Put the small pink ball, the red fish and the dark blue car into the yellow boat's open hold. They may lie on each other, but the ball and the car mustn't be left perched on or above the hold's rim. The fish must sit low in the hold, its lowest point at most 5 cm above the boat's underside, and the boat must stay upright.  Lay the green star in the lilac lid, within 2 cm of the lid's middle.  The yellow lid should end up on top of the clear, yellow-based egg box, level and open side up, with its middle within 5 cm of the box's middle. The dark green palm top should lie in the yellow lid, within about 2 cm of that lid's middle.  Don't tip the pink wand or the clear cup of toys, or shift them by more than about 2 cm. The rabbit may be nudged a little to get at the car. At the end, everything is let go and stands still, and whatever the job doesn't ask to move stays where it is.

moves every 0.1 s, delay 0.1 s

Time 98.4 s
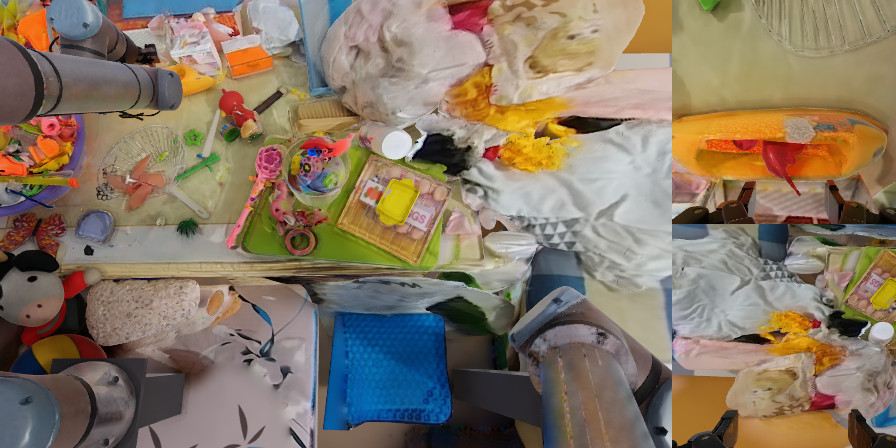C572 R623583327501587550400503498087 L380713424490591541403500477058

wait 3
L501502499499501501500
L505504497497505502500
L511508492494511505500
L519513487490518508500
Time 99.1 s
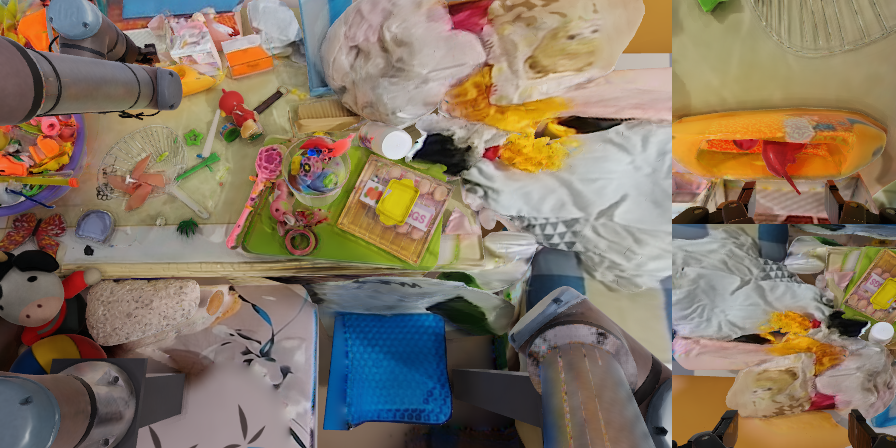C572 R623583327501587550400503498087 L380713424490591540402499478058

L526517481487526511500
L532520475483533513500
L537522469480539515500
L540523463477544516500
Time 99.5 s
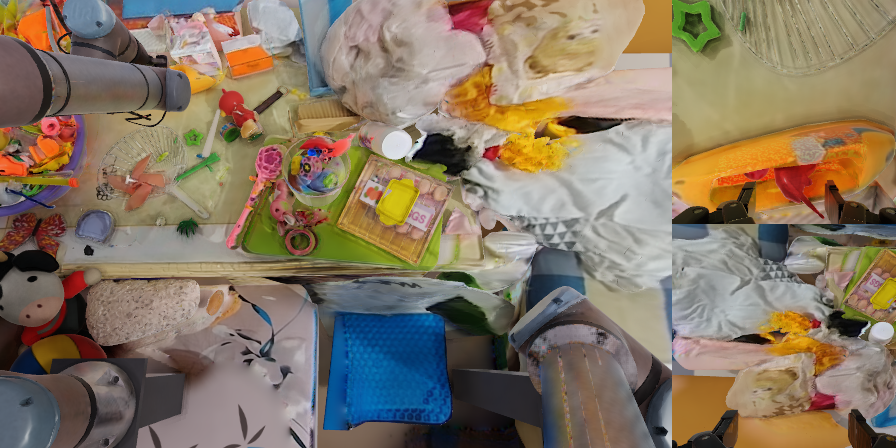C572 R623583327501587550400503498087 L386717419490594533401490498058

L542523458475548516500
L542522454474551515500
L541520452473552514500
L538518451473553513500
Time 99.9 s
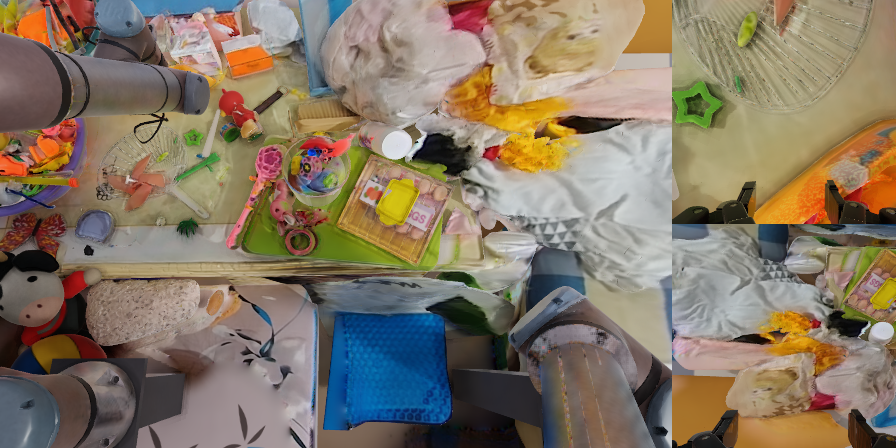C572 R623583327501587550400503498087 L396723410487598518410481538058

L535515451473551511500
L531512453474548510500
L527510456476544508500
L522507461479538506500
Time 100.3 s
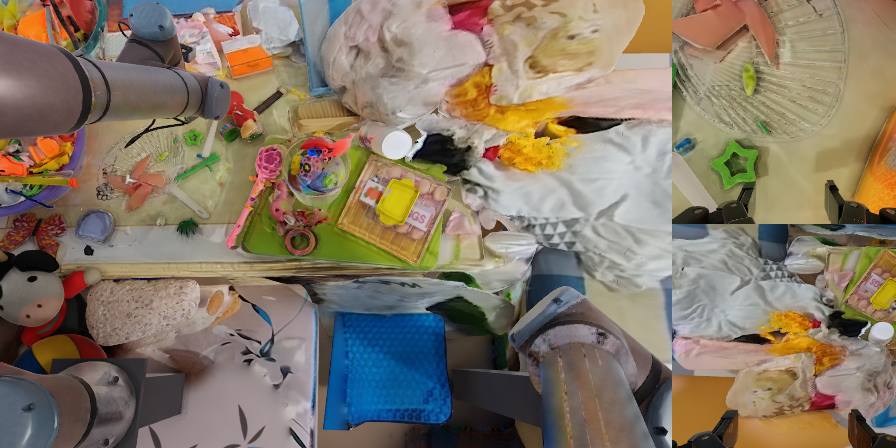C572 R623583327501587550400503498087 L405727397481598500440488579058

L517505468482531505500
L512503476487523503500
L508501485491515502500
L505500491495509501500
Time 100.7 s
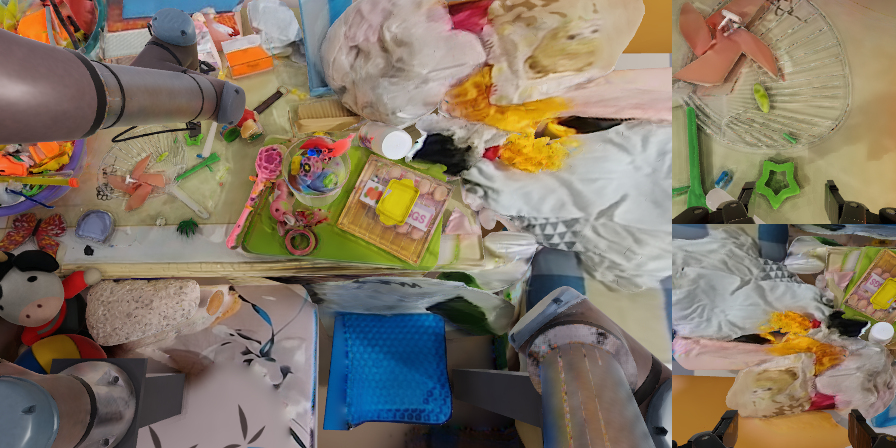C572 R623583327501587550400503498087 L409728390477597492462498592058

L502500496497504501500
L501499498
hold
hold
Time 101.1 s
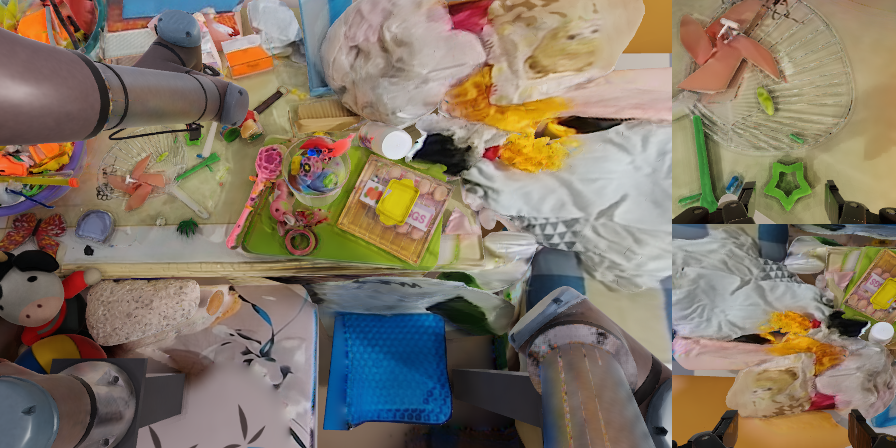C572 R623583327501587550400503498087 L410728389476597490465500594058

hold
hold
hold
L499504500501500500506
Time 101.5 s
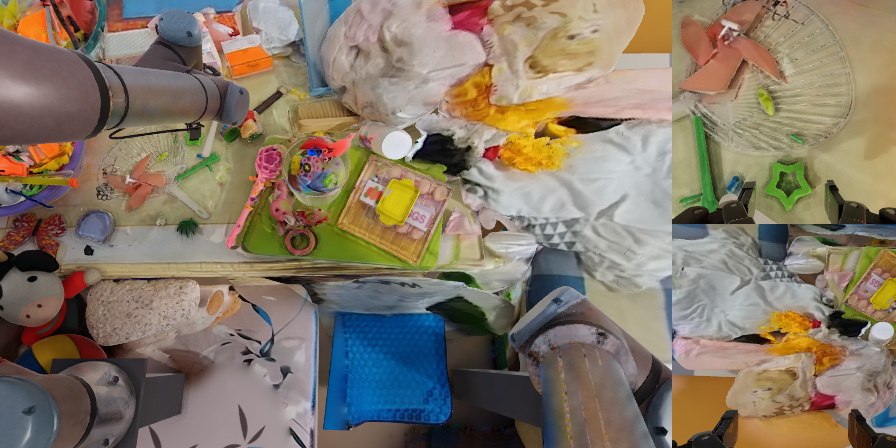C572 R623583327501587550400503498087 L410728389475596490465501594058

L499507500501500500506
L498510499501500500506
L497513498500499500506
L497515496
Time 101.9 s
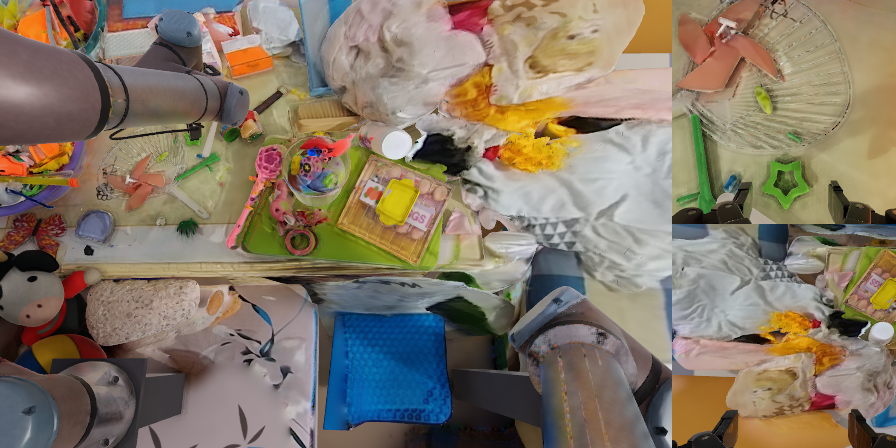C572 R623583327501587550400503498087 L410729389475597491465500594064

L497514497
L497514497
L497513497
L497512497
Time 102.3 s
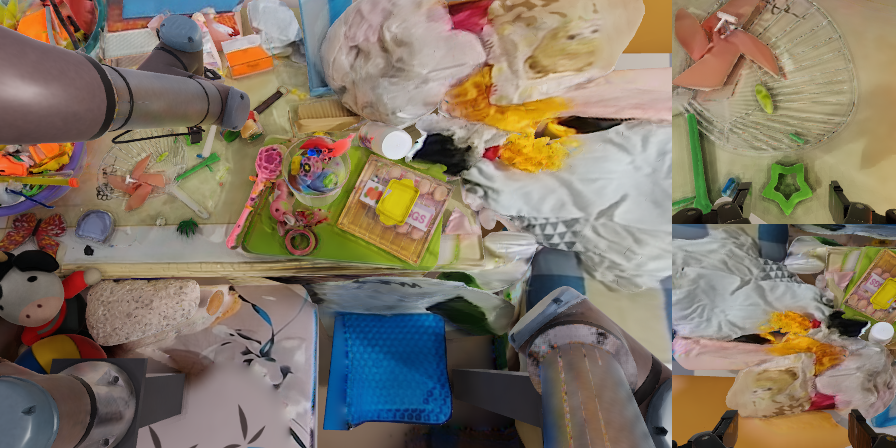C572 R623583327501587550400503498087 L409731389475596491465500594064

L497510497
L497510497
L498509497
L498509497
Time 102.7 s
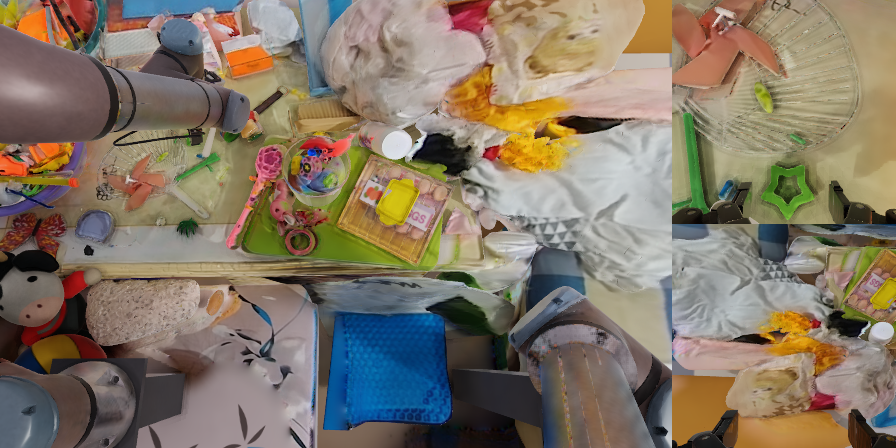C572 R623583327501587550400503498087 L409733388475597491464500593064

L498508498
L498508498
L498507498
L498507498
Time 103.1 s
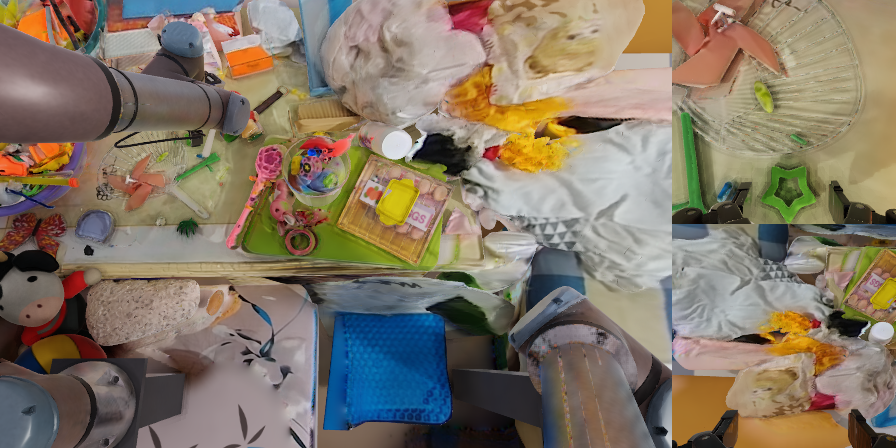C572 R623583327501587550400503498087 L409735388475596491464500593064

L498507498
L498507498500499500500
L498507498
L498507498
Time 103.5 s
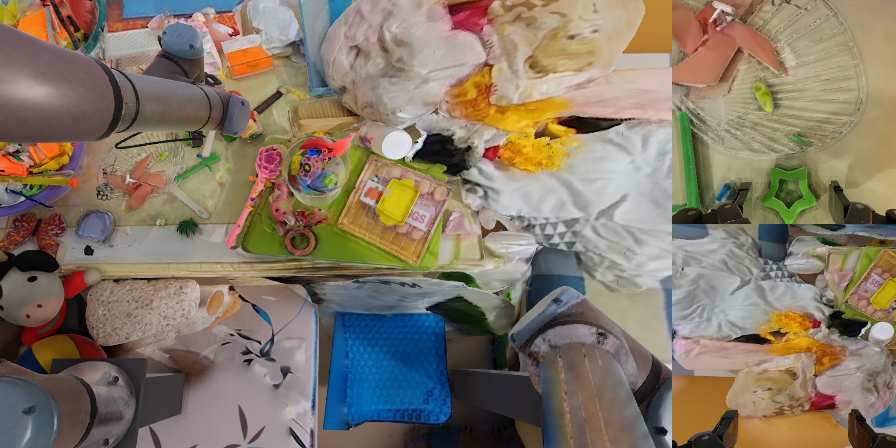C572 R623583327501587550400503498087 L408736388475597491464500593064

L498507497
L498507497
L498506497
L498505498
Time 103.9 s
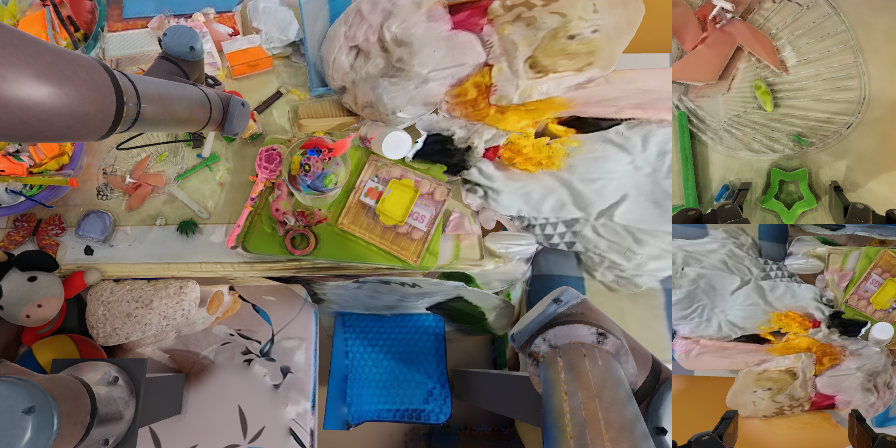C572 R623583327501587550400503498087 L408736388475597491464499593064

L498504498
L498504498
L499503498
L499502498
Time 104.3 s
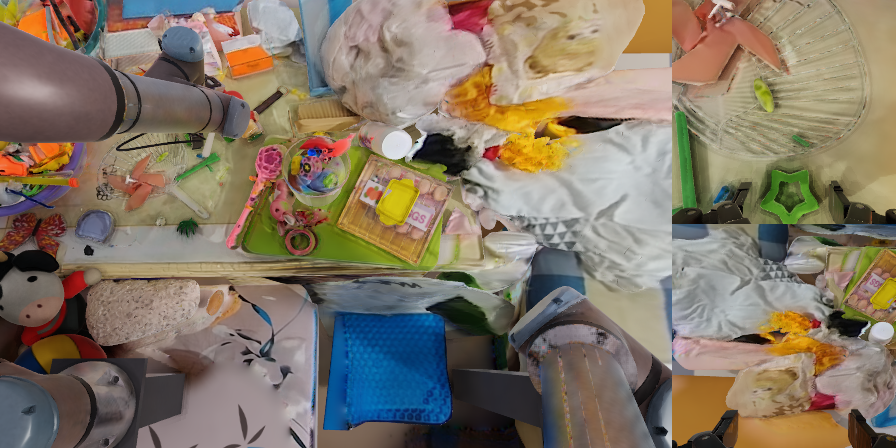C572 R623583327501587550400503498087 L408737388475597491464500593064

hold
hold
hold
hold
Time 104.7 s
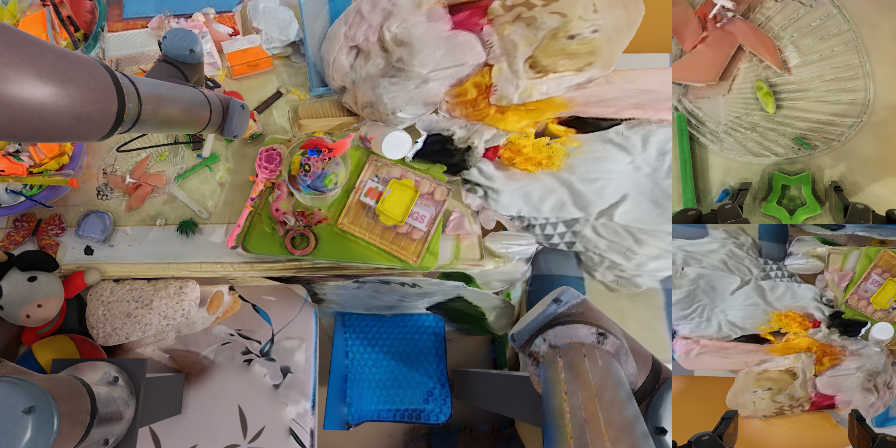C572 R623583327501587550400503498087 L408738387475596490463500593064

hold
L500500501500500500460
L500500501500500500460
L500500501500500500460
hold
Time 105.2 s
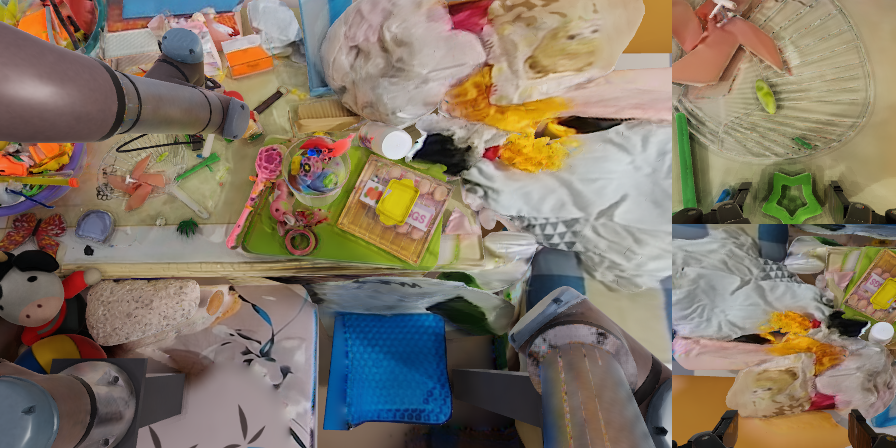C572 R623583327501587550400503498087 L408738387475596491463500593048

L500500501500500500460
L500500500500500500460
L500500500500500500460
hold
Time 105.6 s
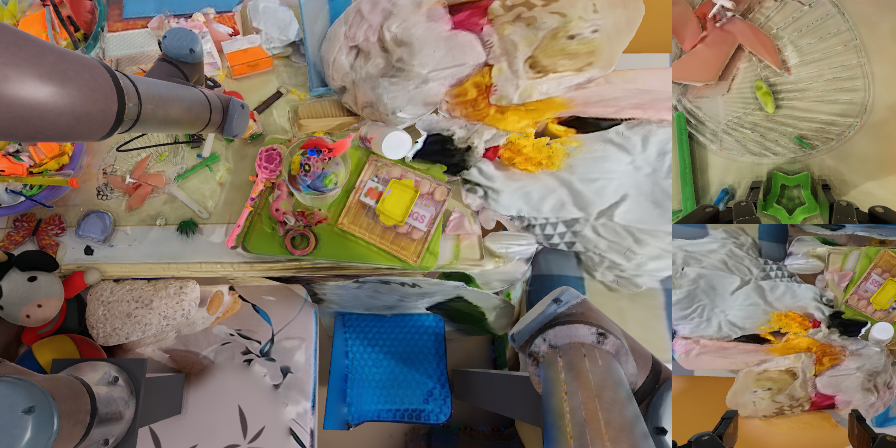C572 R623583327501587550400503498087 L408738387475596490463500593047

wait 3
L505479502
L511459504
L516439506
L520424508
L516438507
L512456505
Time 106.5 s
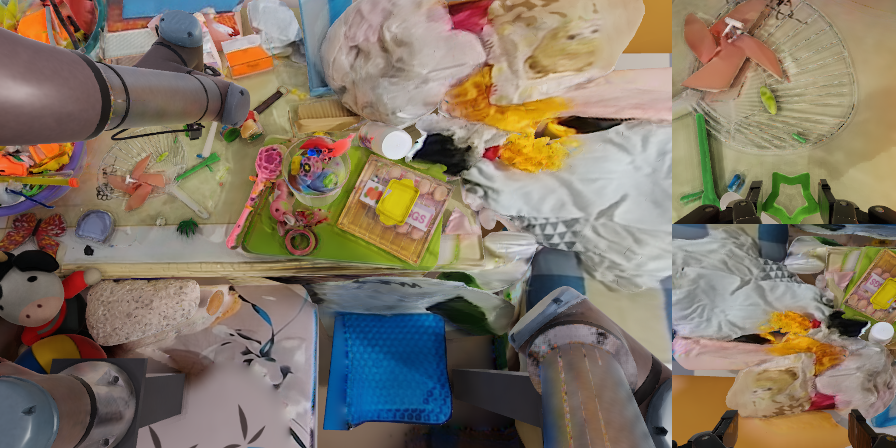C572 R623583327501587550400503498087 L411724389475596490463500593047

L507473503
L504486502
L503492501
L502495501
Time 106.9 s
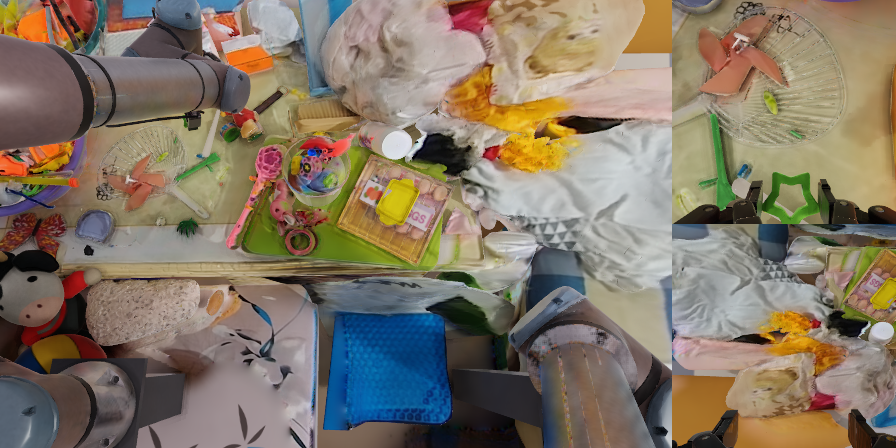C572 R623583327501587550400503498087 L413718389475596490463500593047

L502497501
L501498501
hold
hold
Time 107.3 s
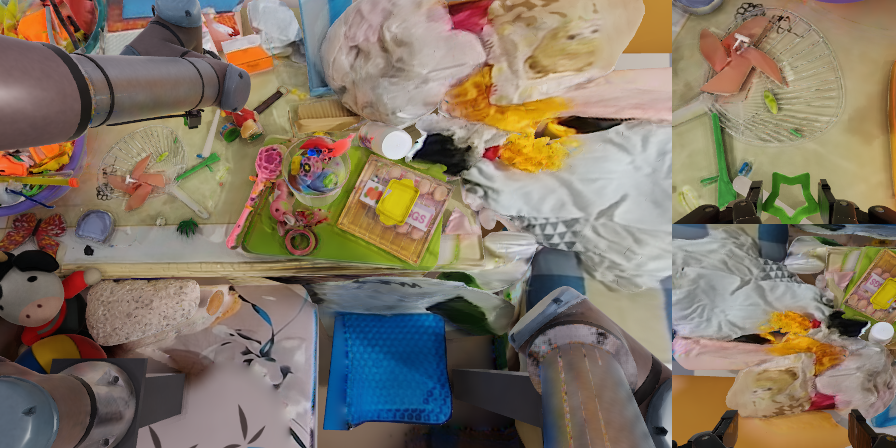C572 R623583327501587550400503498087 L413717390475596491463500593047

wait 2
L496503498
L487507492500503500490
L474512482500507499490
L457518469500512500490
L442521456501517500490
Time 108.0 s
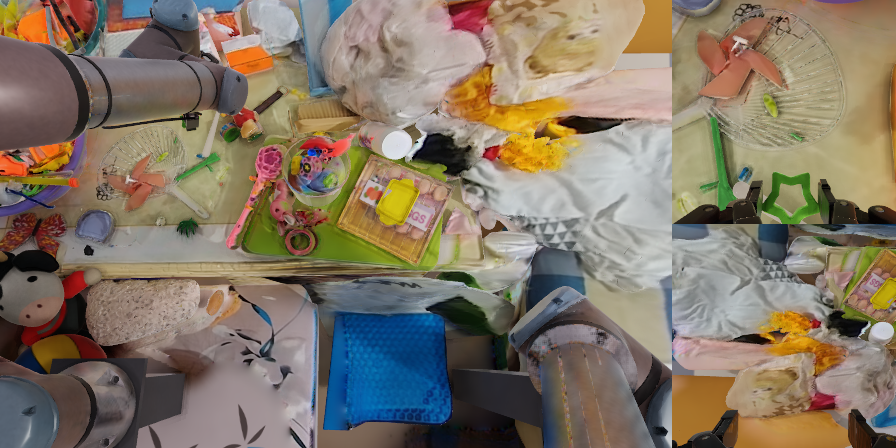C572 R623583327501587550400503498087 L410719387476597491467500594047

L429524441501521500490
L419523427501525501490
L413519414501527502490
L411513404500528503490
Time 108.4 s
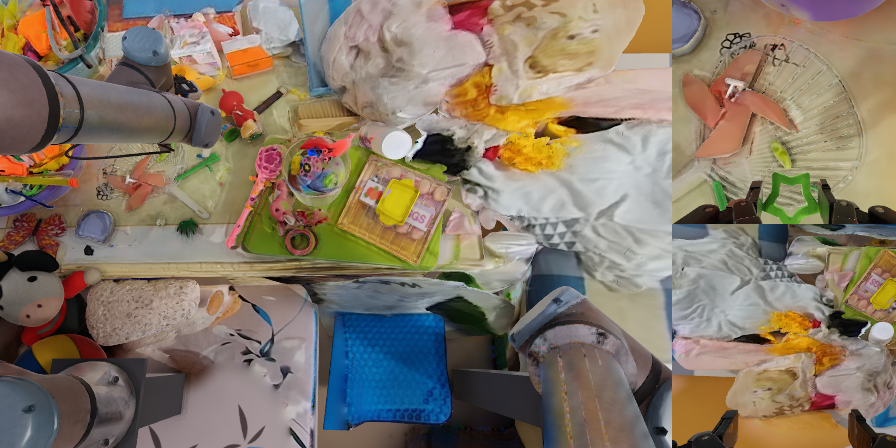C572 R623583327501587550400503498087 L393725373475597497484499599047

L431508423500521503490
L434502420500521504490
L438497418500521504490
L439493414499521505490
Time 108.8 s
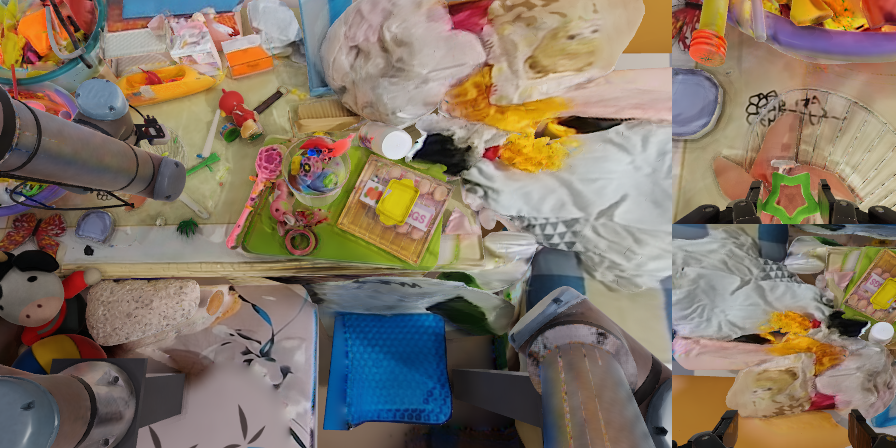C572 R623583327501587550400503498087 L375726353472596502503499600047

L443489415499520505490
L451488424499517504490
L464489441499513503490
L476492461500508502490
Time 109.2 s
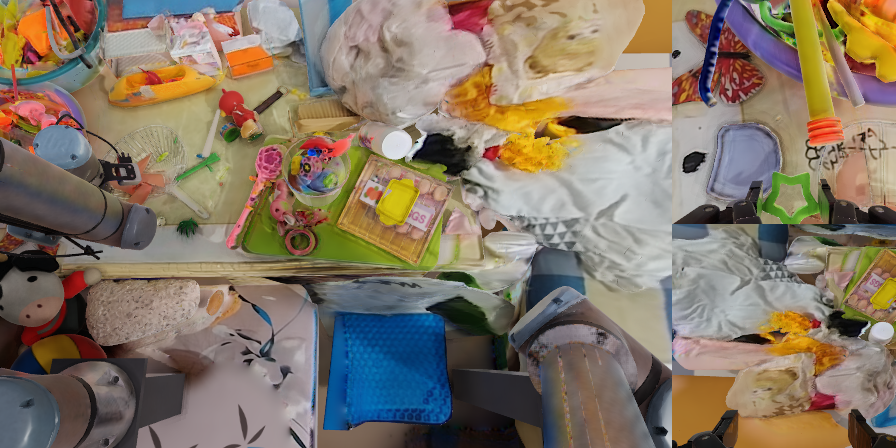C572 R623583327501587550400503498087 L362724333469595506519500598047

L486495477500505502490
L492497488
L496499494
L498499497
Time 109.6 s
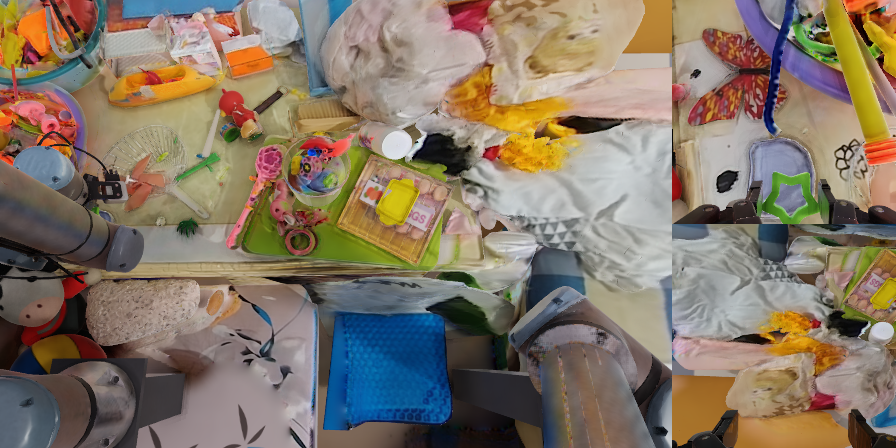C572 R623583327501587550400503498087 L359723328468595508523500597047

L499500498
hold
hold
hold
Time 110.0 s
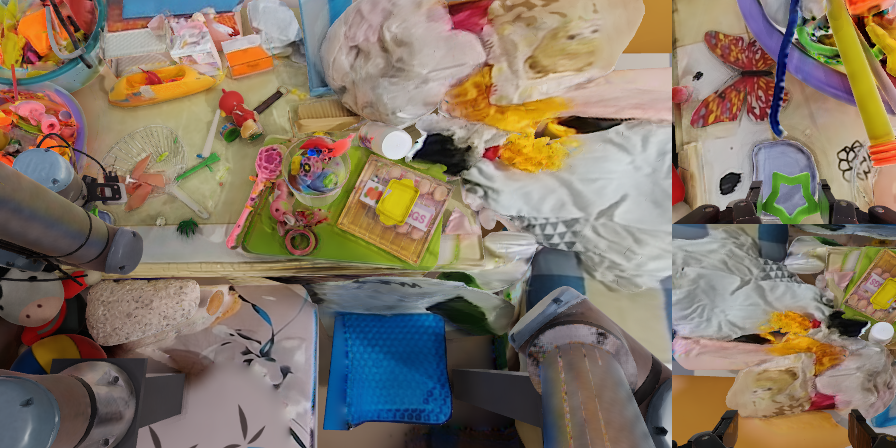C572 R623583327501587550400503498087 L359723328468594508524500597047

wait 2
L499504500
L497508500
L496511500
L495513501
L494514501
L495513501
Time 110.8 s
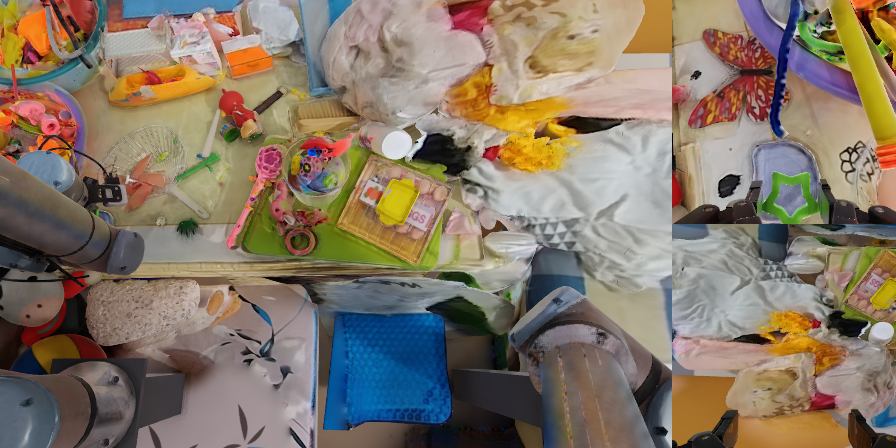C572 R623583327501587550400503498087 L358725328468594508524500597047

L495512501
L495511500
L496510500
L496510500
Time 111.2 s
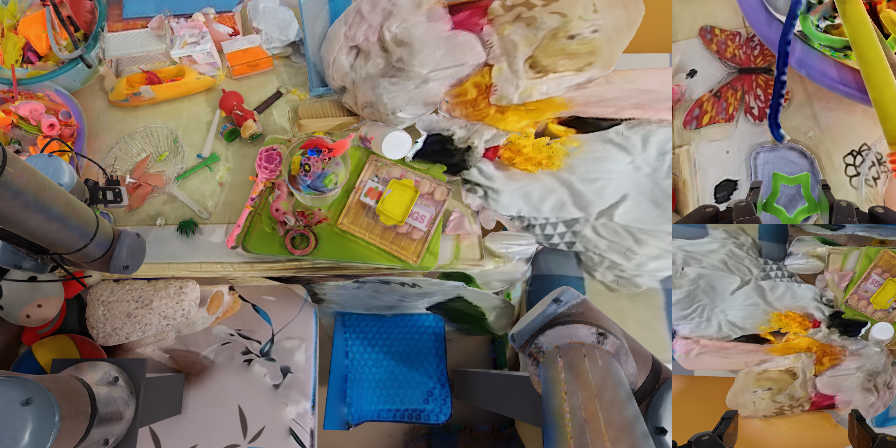C572 R623583327501587550400503498087 L357728328468594508524500597047

L497509500
L497508500
L497507500
L497506500
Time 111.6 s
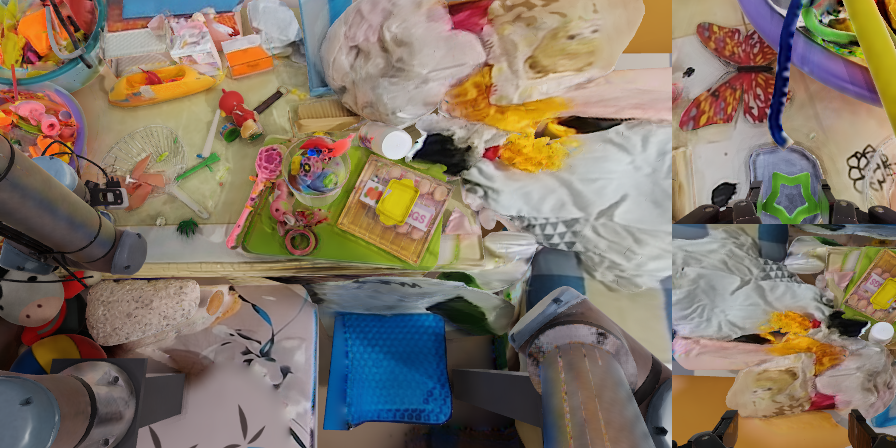C572 R623583327501587550400503498087 L356730328468594508524500597047

L498506500
L498505501
L498505501
L498505501
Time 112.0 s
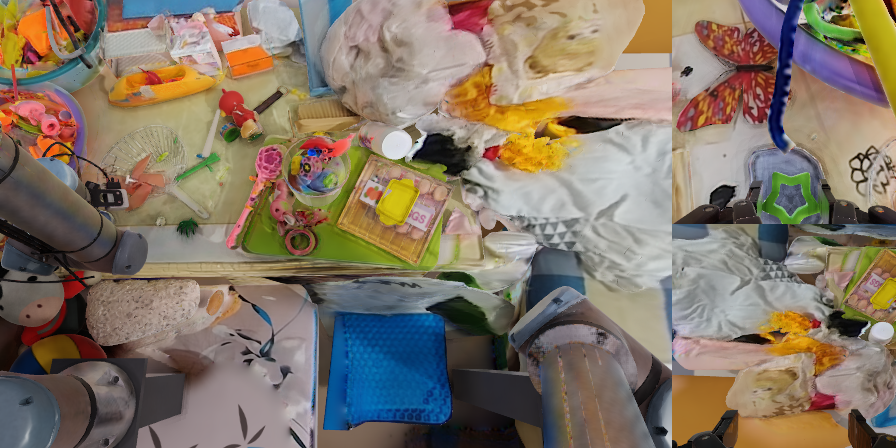C572 R623583327501587550400503498087 L356731328468594508524500597047

L498505500
L498505500
L499504500
L499504500
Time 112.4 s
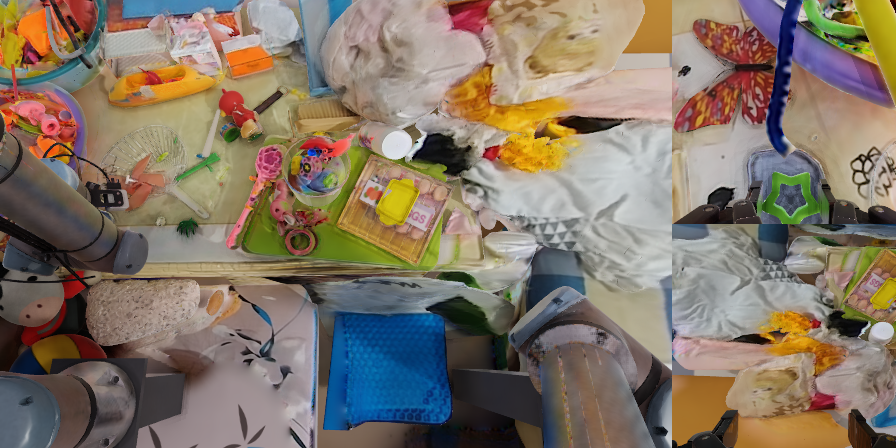C572 R623583327501587550400503498087 L355732328468594508524500597047

L499504500
L498504500
L498505500
L498504500
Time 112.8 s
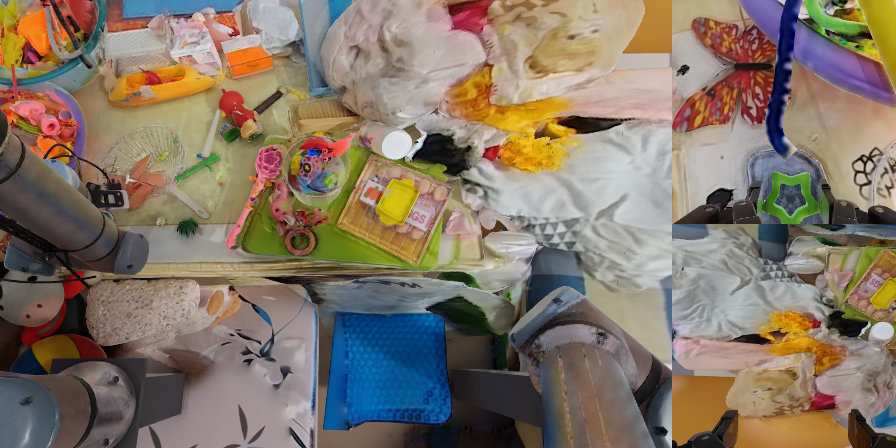C572 R623583327501587550400503498087 L355733328468594508524500597047

L499503500
hold
hold
hold
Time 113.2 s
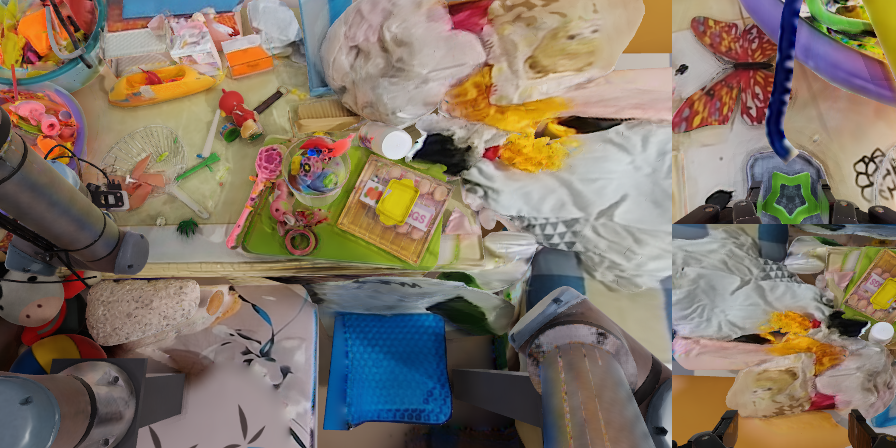C572 R623583327501587550400503498087 L355734328468594508524500597047

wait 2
L500500500500500500514
L500500500500500500509
L500500500500500500509
L500499500500500500509
